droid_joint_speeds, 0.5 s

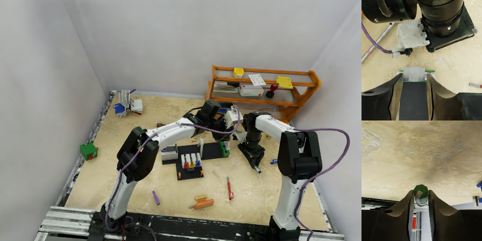R joints 12 122 88 -72 5 -20, 299 -279 36, -26 -12 -96, 50 -87 -2, 21. L joints -43 124 100 -11 31 20, 381 -138 144, 18 -85 -50, -98 -21 0, 34. Camera -83 53 819, 62 4 -79, 8 -100 2

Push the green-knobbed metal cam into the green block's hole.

[0.00, 0.01, 0.01, -0.01, 0.00, 0.00, 0.95, 0.00, 0.00, 0.00, 0.00, 0.00, 0.00, 0.82]
